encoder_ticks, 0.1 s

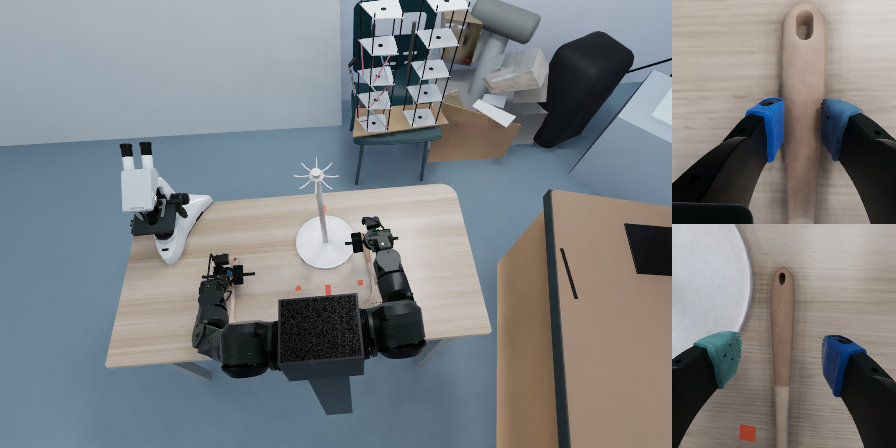R joints 26 11 -10 62 17 -1 -49, 385 -168 87, 47 1 -88, 1 -100 -1, 55. L joints -25 -35 24 37 -39 -14 22, 353 294 12, 47 -1 -88, -4 -100 -1, 24. Camera -174 -26 1219, 49 -3 -87, -11 -99 -2
2339,2169,1930,2757,2246,2036,1494,55,1768,1652,2322,2471,1608,1893,2295,24

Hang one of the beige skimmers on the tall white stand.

2328,2174,1934,2780,2250,2051,1497,55,1794,1635,2314,2528,1594,1903,2308,0
